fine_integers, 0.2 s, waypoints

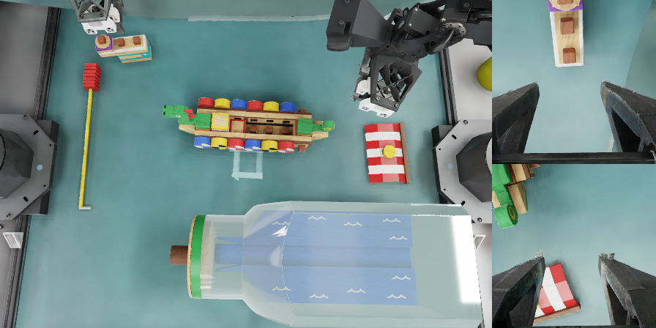R 127 -197 140, 8 16 -98, 96 -28 3, 40. L 254 231 138, 3 -1 -100, 99 10 3, 46. Camera -126 4 667, 21 -1 -98, 1 -100 1
12695,-19673,13996,-24425,-18283,-2405,4017,25391,23068,13800,20938,23072,230,4568

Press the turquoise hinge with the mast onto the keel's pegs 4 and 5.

12693,-19666,14007,-24427,-18281,-2394,4030,25297,23711,10301,20792,23504,251,4602
